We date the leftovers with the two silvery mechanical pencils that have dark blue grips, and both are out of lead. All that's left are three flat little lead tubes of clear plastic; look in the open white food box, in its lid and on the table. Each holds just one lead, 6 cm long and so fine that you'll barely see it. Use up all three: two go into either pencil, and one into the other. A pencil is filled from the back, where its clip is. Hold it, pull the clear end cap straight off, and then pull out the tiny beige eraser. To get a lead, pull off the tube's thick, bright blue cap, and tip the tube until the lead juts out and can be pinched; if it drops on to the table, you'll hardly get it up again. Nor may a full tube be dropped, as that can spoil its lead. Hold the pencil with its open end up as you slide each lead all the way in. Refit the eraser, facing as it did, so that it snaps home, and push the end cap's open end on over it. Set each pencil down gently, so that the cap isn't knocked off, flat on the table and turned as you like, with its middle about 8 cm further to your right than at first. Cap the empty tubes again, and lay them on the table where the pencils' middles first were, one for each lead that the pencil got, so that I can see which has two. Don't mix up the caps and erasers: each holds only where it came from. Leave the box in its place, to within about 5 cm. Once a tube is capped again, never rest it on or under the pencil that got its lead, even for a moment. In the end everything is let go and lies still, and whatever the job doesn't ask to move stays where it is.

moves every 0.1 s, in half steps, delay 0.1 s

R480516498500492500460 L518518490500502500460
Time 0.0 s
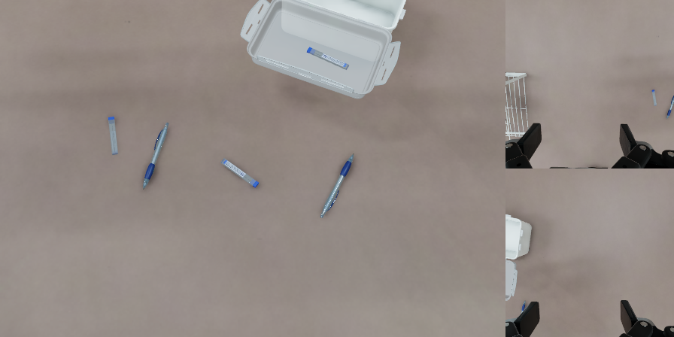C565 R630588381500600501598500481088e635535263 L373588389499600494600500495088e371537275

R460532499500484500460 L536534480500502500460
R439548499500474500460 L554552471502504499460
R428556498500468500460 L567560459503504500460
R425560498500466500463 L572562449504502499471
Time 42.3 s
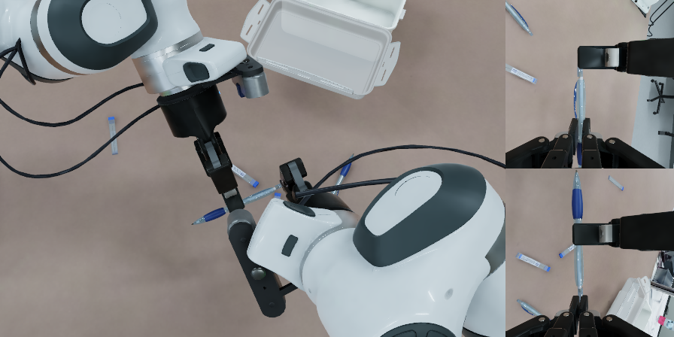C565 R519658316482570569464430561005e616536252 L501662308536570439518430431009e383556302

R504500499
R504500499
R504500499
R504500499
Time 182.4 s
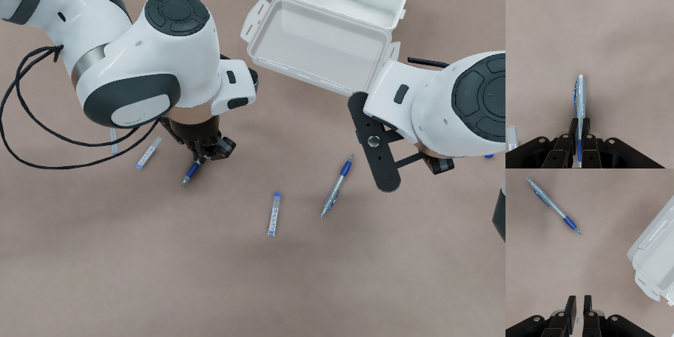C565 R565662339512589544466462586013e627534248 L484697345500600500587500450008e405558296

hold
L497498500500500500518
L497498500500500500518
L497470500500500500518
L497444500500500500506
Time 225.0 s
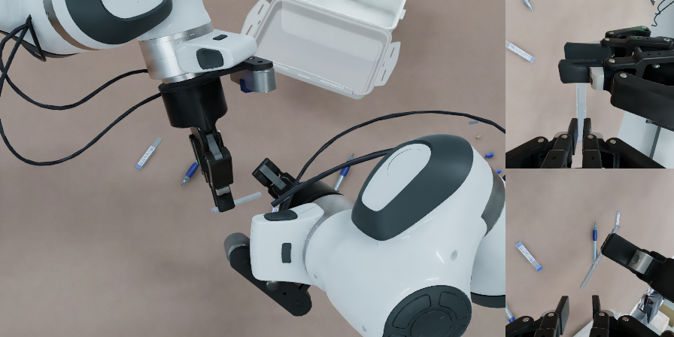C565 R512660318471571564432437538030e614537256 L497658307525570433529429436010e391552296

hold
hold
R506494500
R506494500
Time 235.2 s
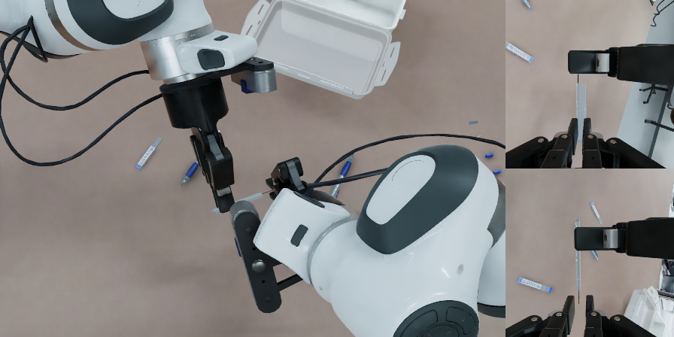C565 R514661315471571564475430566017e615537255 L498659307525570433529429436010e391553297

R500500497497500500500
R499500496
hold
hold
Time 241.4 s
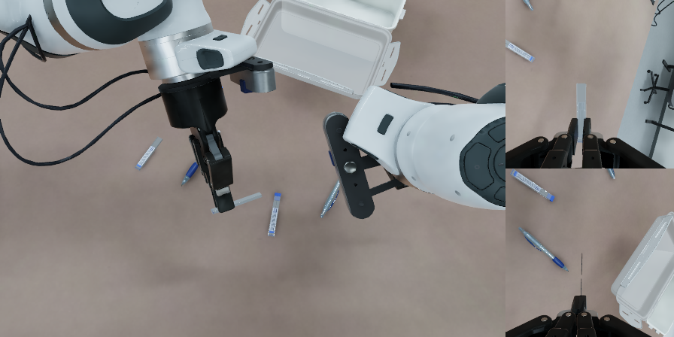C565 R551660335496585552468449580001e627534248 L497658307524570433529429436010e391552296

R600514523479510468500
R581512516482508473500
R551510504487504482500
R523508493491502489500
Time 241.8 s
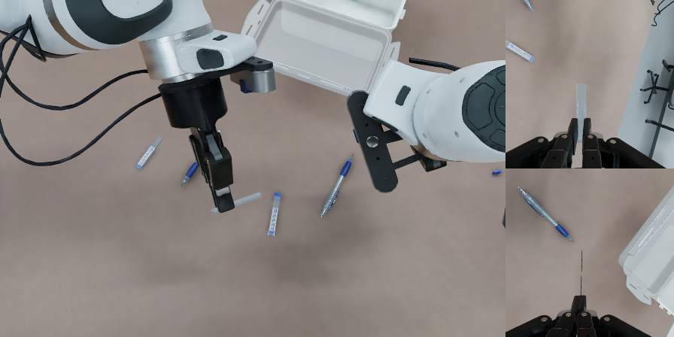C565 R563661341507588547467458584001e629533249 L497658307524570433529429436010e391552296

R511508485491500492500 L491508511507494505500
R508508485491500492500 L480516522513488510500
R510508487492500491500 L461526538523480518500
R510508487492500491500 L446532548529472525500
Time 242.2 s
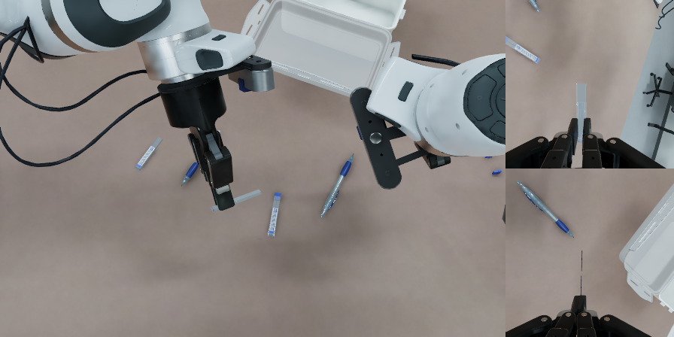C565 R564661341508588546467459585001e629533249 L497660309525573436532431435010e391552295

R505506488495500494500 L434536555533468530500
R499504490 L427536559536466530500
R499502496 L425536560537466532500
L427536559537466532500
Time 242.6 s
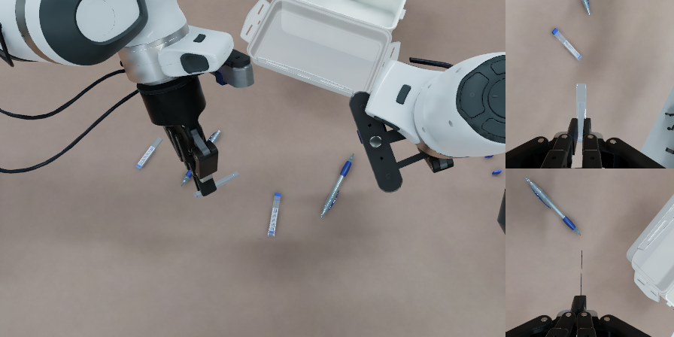C565 R565662339511589544465462586001e629533249 L489666317524584452550446432010e390547290

L431536558537464532500
L435534557536464530500
L437534556536464530500
L435534557536464530500
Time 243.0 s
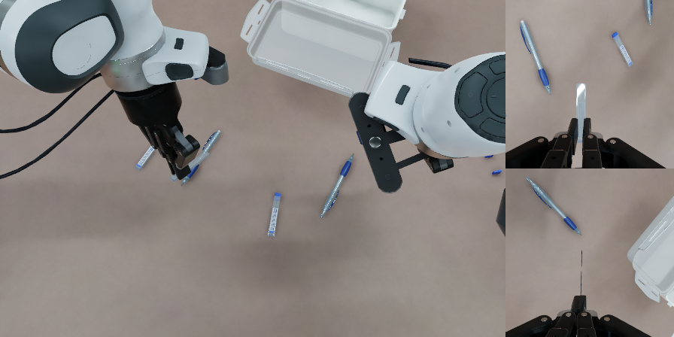C565 R565662339511589544465462586001e629533249 L479672327518594472568468434010e390543283

L437534558536464530500
L438534557534464529500
L451548547528470524500
L463558537521476519500
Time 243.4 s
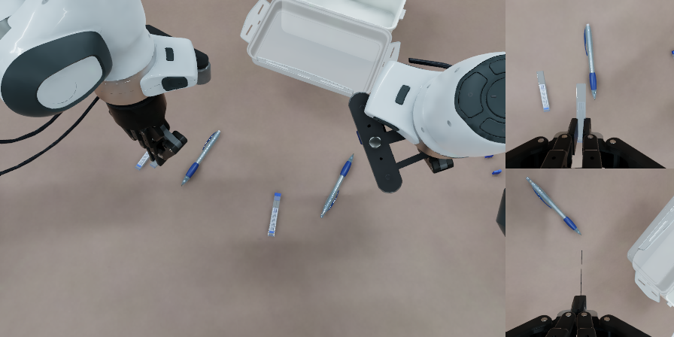C565 R565662339511589544465462586001e629533249 L469679336506599492582490444010e391542281

L477554522513484512500
L490560513505490506500
L501562510503494503500
L504562507
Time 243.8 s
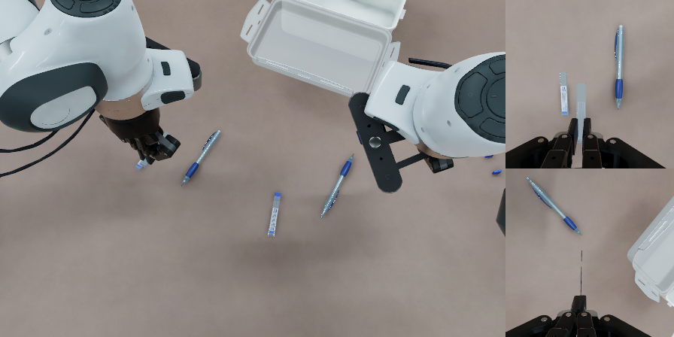C565 R565662339511589544465462586001e629533249 L465684338500600500586499449010e393543281

L505552506
L505546506
L506538508
L506534510
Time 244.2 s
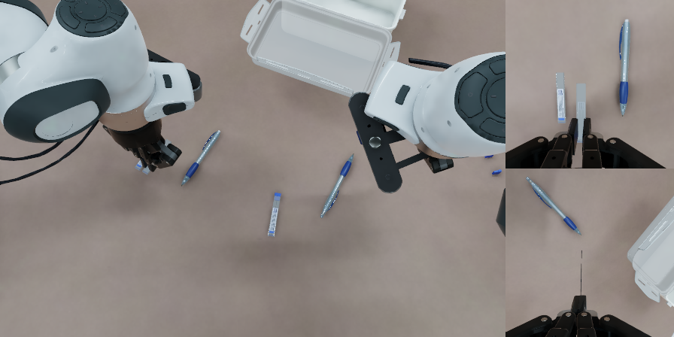C565 R565662339511589544465462586001e629533249 L465691338501600500587499450010e395546285

L506534510
L506530510
L506530510
L506530510
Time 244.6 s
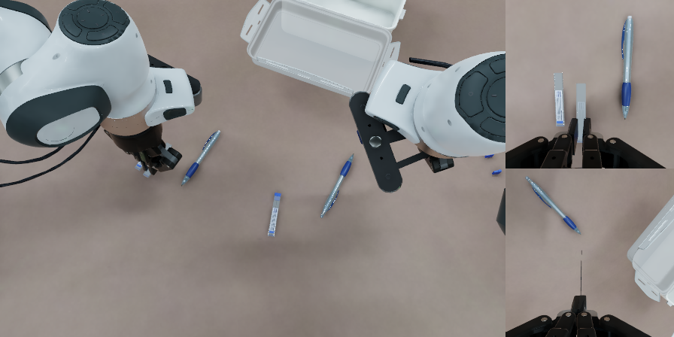C565 R566662339511589544465462586001e629533249 L464694338501600500587499450010e396547287

L507528512
L507526512
L507522512
L507518512
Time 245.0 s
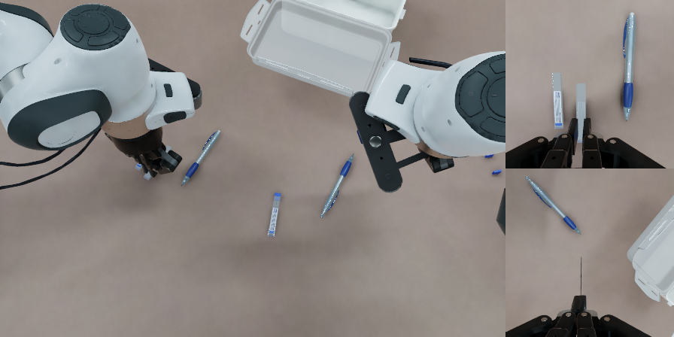C565 R566662339511589544465462586001e629533249 L464696338501600500587499450010e397548288

L507516512
L509516514
L509514511
L506512508
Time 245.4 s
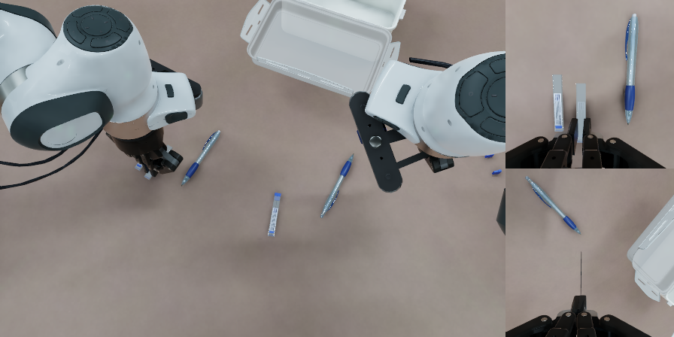C565 R566662339511589544465462586001e629533249 L465697339500600500587500451010e397549288

L504508505
hold
L497498500
L496494498
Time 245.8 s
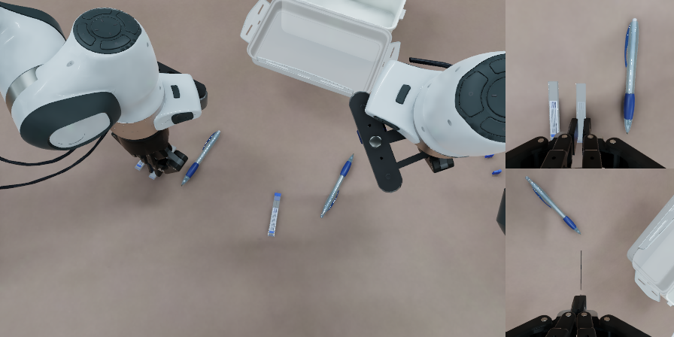C565 R566662339511589544465462586001e629533249 L466699340500600500587500451010e399550290

L496494498
L496494498
L496494498
L496494498
L496494498
L496494498
L496494498
L496494498
L496494498
L497496497
L497498497
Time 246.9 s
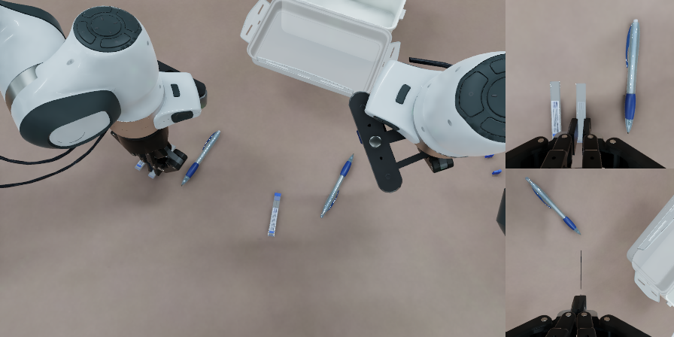C565 R565662339511589544465462586001e629533249 L466698340499600500587501451010e399550290

L499500496
L499502496
L499502496
L499502496
L499500496499500498507
L500500497499500498507
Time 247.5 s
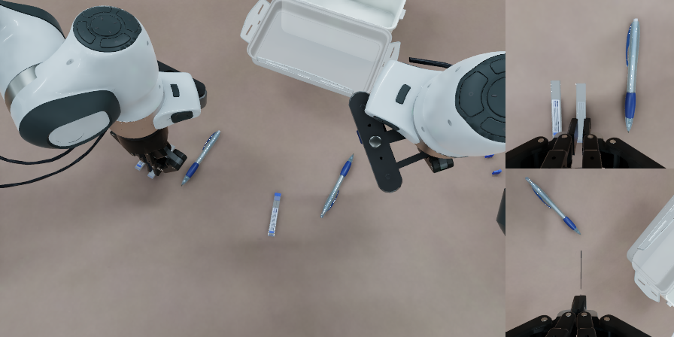C565 R565662339511589544465462586001e629533249 L465698340499600500587501451010e399550289

L500480500499500498507
L500458500
L512434498
L525414495
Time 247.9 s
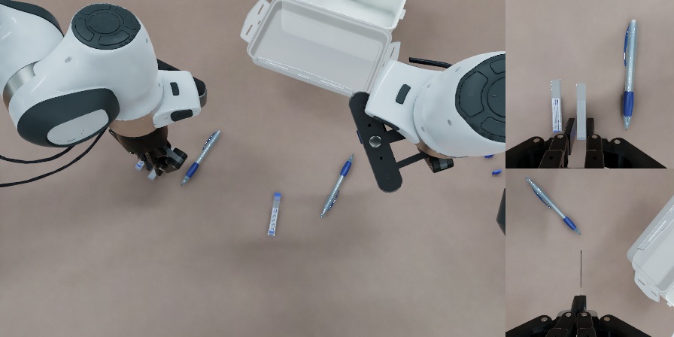C565 R565662339511589544465462586001e629533249 L466696340499600500587501451017e398549288

L546428490499502498511
L559448489499502498511
L564474493496502498510
L563492494
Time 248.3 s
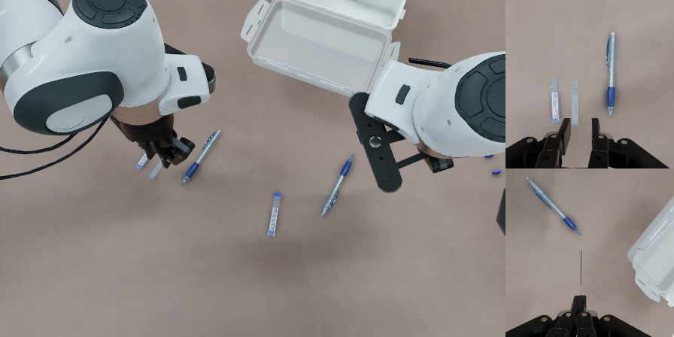C565 R565662339511589544465462586001e629533249 L470685338499600502587502450028e396545283

L554502496
L547516497495496497500
L541528499495496497500
L537536500493496498500
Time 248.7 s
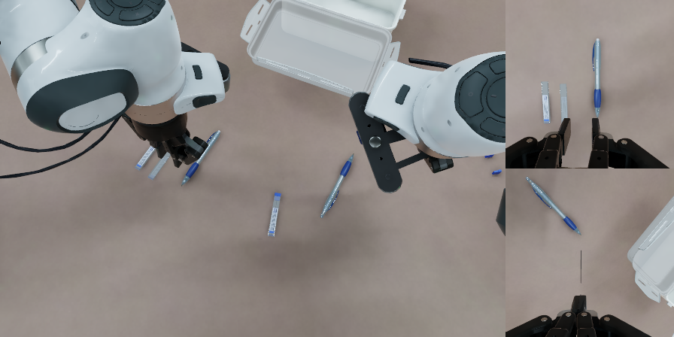C565 R565662339511589544465462586001e629534249 L474683337499600502586502450028e397545282

L537538503495498497500
L536538506
L536536509
L535534510
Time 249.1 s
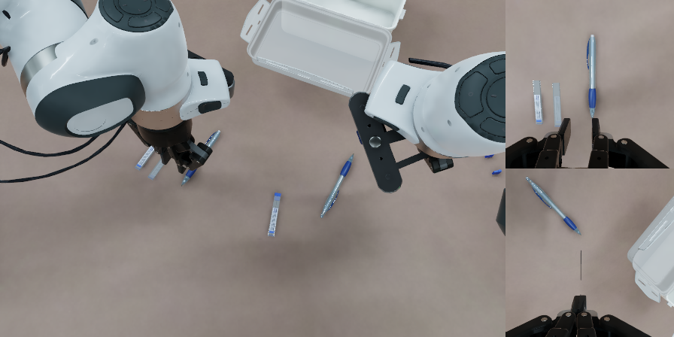C565 R565662339511589544465462586001e629534249 L476686336499600500587501450028e398546284

L532528513
L528524515
L527522517
L526520515
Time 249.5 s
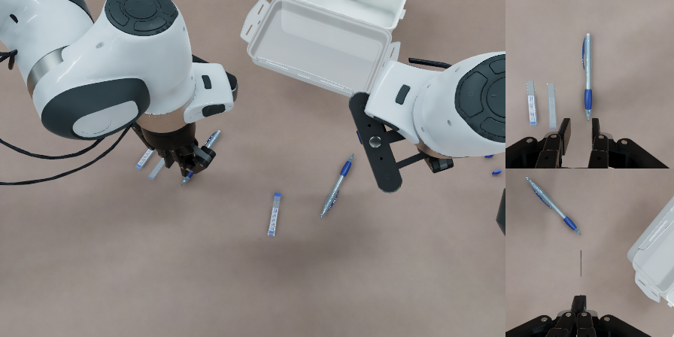C565 R565662339511589544465462586001e629534249 L477687335499600499587501450028e399548285

L526520515
L526520515
L522518513
L516514510
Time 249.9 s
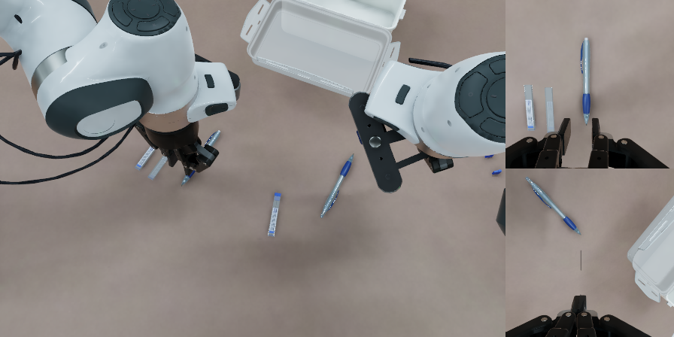C565 R565662339511589544465462586001e629534249 L478688336500600500587500450028e400548286

L508508506
hold
L497496500
L496492498
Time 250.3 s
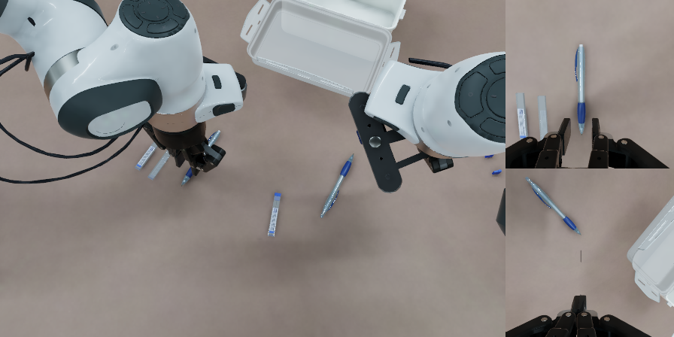C565 R565662339511589544465462586001e629534249 L480690338500600499587499451028e402551288

L496492498
L495494497
L495494497
L495494497
L495494497
L495494497
L495494497
L493496495
L493498495
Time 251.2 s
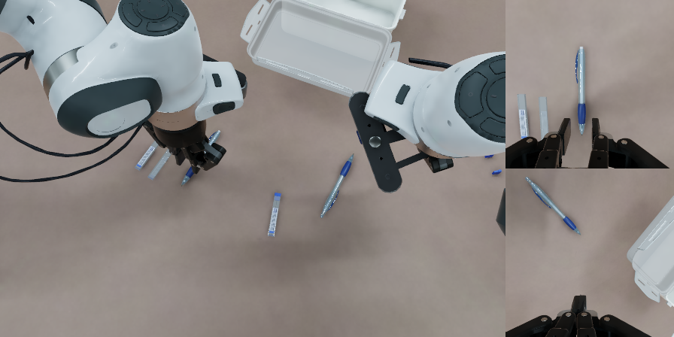C565 R565662339511589544465462586001e629534249 L481690338501600500587499450028e402550288

L495500494
L497500497
hold
hold
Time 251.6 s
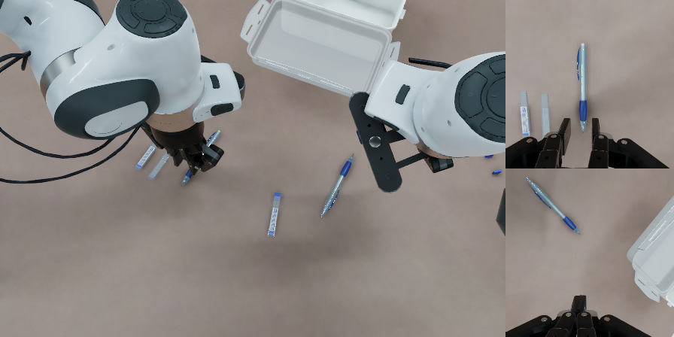C565 R565662339511589544465462586001e629534249 L480689337500600500587500450028e402550287

hold
L510508515
L517516530
L523522540
L530530548
L530536548
L527536538
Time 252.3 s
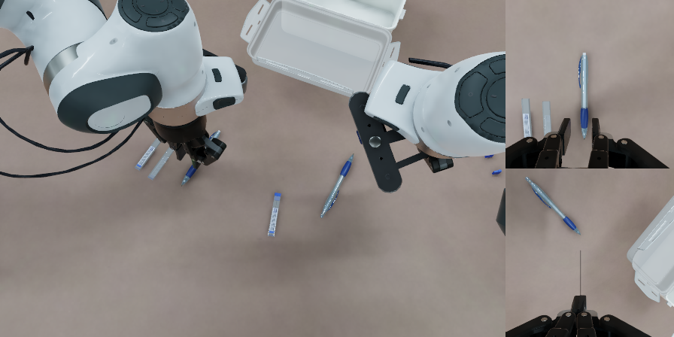C565 R565662339511589544465462586001e629534249 L481689341501600501587500451028e402551288

L522540529
L517538520
L514538517
L513532515
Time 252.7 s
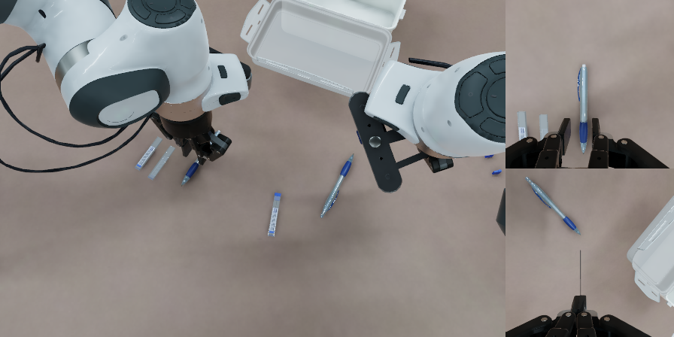C565 R565662339511589544465462586001e629534249 L483692343501600500587499451028e403554291

L513530515
L513530512
L513530512
L513530512
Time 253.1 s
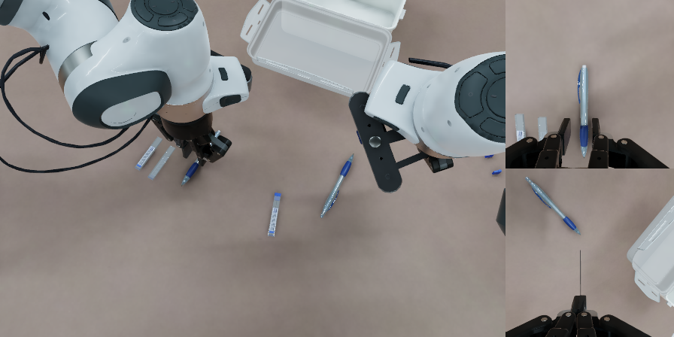C565 R565662339511589544465462586001e629534249 L482694343501600500587499451028e404555293

L514528514
L514526514
L517524514
L517522514
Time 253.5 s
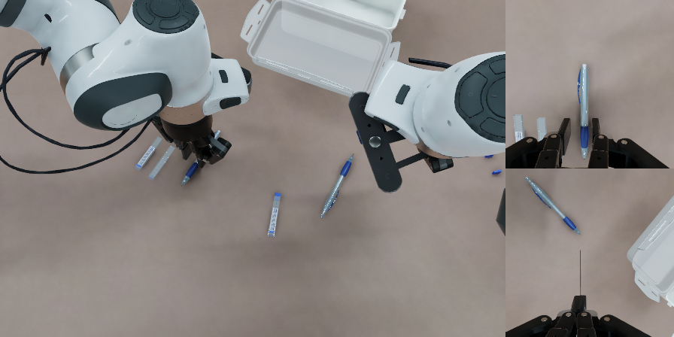C565 R565662339511589544465462586001e629534249 L482695343500600500587500451028e404555293

L517522514
L514522514
L513520512
L509516508
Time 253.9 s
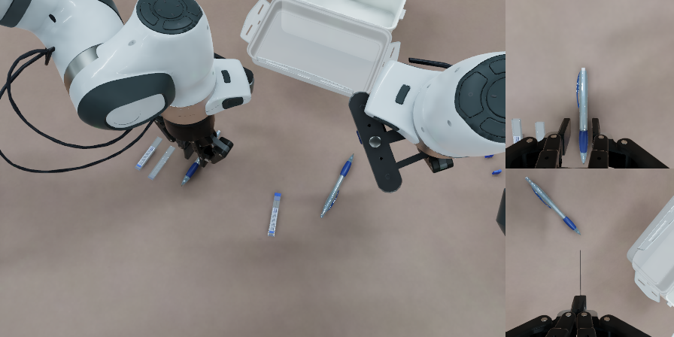C565 R565662339511589544465462586001e629534249 L483696344500600500587500451028e405557294

L507508505
hold
L500496500
L496494498
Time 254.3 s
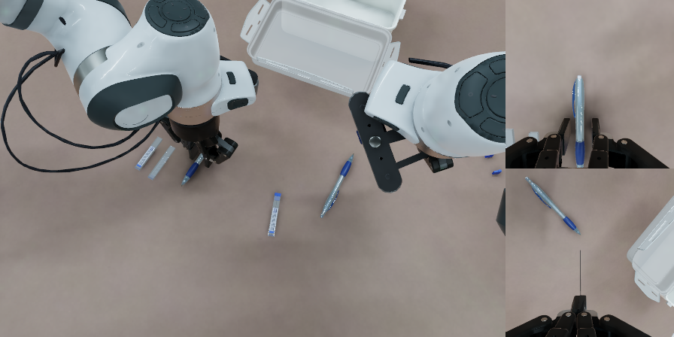C565 R565662339511589544465462586001e629534249 L485699345500600500587499451028e407559295

L495496497
L495496497
L495496497
L495496497
L495496497
L495496497
L495496497
L495496497
L495496497
L496496498
L496496498
hold
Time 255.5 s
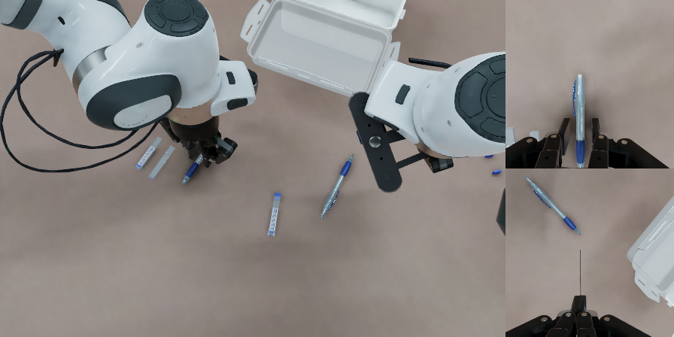C565 R565662339511589544465462586001e629534249 L484698345500600500587500450028e407558295

hold
hold
hold
hold
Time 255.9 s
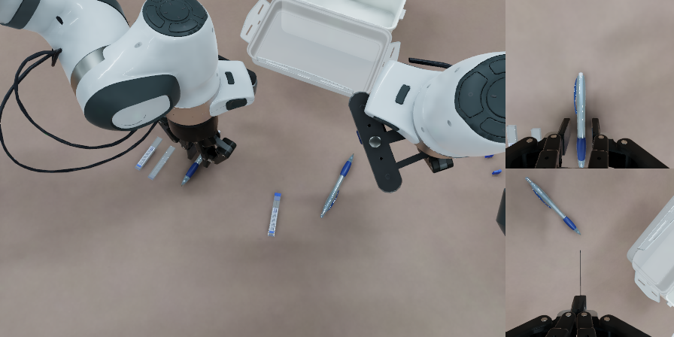C565 R565662339511589544465462586001e629534249 L484698345500600500587500450028e406558294

L503502503500502500482
L504502502500502500482
L504502502500502500479
L504500502500502500494
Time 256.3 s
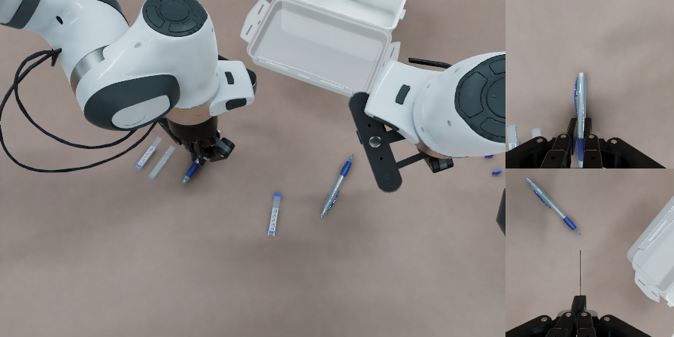C565 R565662339511589544465462586001e629534249 L484698345500600500587500450011e406558294

hold
hold
hold
hold
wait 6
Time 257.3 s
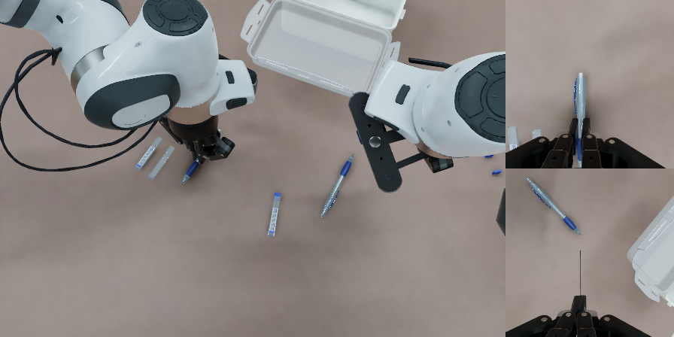C565 R565662339511589544465462586001e629534249 L484698345500600500587500450008e406558295

hold
L500504497
L500504497
L500504497
L502504499
L500504500
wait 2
L500476500
L500450500
L502422496499502496500
L501398489498506491500
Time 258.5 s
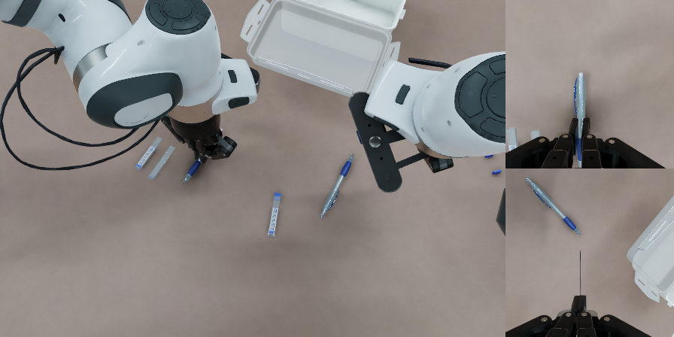C565 R565662339511589544465462586001e629534249 L485697345500600500586500449008e407558295

L493402485498506491500
L491420471497512484500
L492444457497520474500
L495464444496526467500
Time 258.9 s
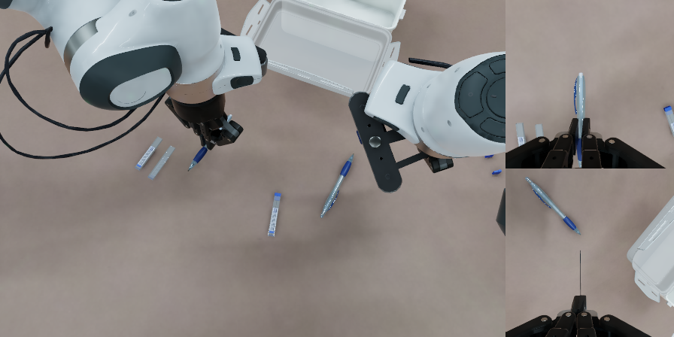C565 R565662339511589544465462586001e629534249 L489684345506600500583494444008e402553291

L496474443496528461500
L495476444498528460500
L496476449498528460500
L497474450501528460500
